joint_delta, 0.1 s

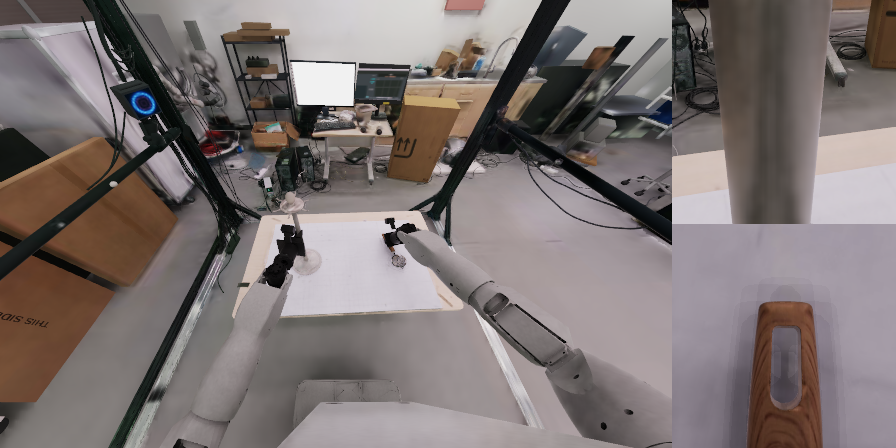R joints -36 -28 49 59 -52 -46 -5, 731 -215 27, 44 14 -89, 28 -96 -2, 22. L joints -5 21 -12 -105 21 16 -6, 625 203 235, 97 -17 -19, -18 -98 1, 18. Torso joints -326. Base. Camera 161 57 826, 65 0 -76, 0 -100 0

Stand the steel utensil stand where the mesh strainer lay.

R496500500491503507501478 L500500500501500497501482 B500500500
